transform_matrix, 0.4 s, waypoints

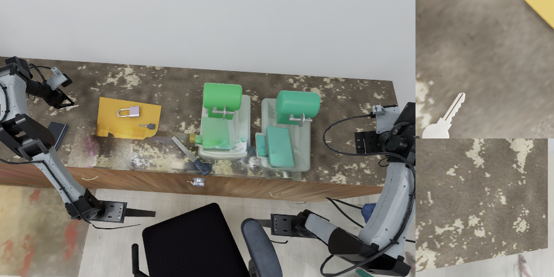R 268 -554 313, 40 -44 -80, 0 -88 48, 98. L 446 609 104, 24 -22 -94, -61 -80 3, 67. Camera 5 -41 950, 34 2 -94, 7 -100 0
right matrix: 0.917 -0.001 0.399 0.268 0.192 -0.876 -0.443 -0.554 0.350 0.483 -0.803 0.313; gripper: 0.098
left matrix: 0.757 -0.606 0.244 0.446 -0.565 -0.795 -0.221 0.609 0.328 0.029 -0.944 0.104; gripper: 0.067

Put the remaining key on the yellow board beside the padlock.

right matrix: 0.917 0.000 0.398 0.268 0.192 -0.876 -0.443 -0.554 0.349 0.483 -0.803 0.313
left matrix: 0.814 -0.548 0.192 0.442 -0.529 -0.836 -0.144 0.641 0.239 0.016 -0.971 0.088
